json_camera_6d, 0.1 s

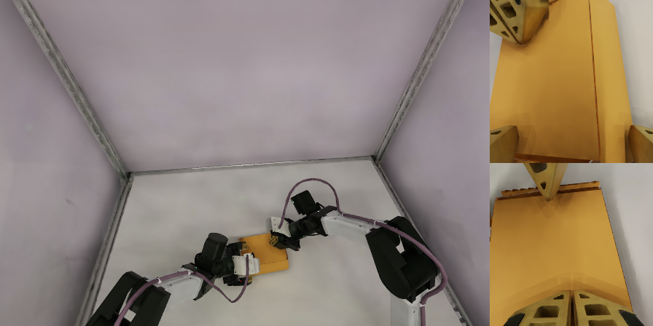R 95 272 876, -71 51 49, -6 -73 68, 0. L 9 326 844, 67 15 73, 14 94 -32, 73. Camera 884, -3 -68 -73
{"right": {"position": [0.095, 0.272, 0.876], "rotation": [-0.700, -0.457, -0.548, -0.056, -0.731, 0.680], "gripper": 0.000}, "left": {"position": [0.009, 0.326, 0.844], "rotation": [0.728, -0.318, -0.607, 0.141, 0.936, -0.321], "gripper": 0.073}}

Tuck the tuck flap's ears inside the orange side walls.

{"right": {"position": [0.096, 0.275, 0.876], "rotation": [-0.707, -0.463, -0.535, -0.057, -0.717, 0.695], "gripper": 0.000}, "left": {"position": [0.013, 0.321, 0.847], "rotation": [0.757, -0.290, -0.585, 0.149, 0.949, -0.277], "gripper": 0.079}}
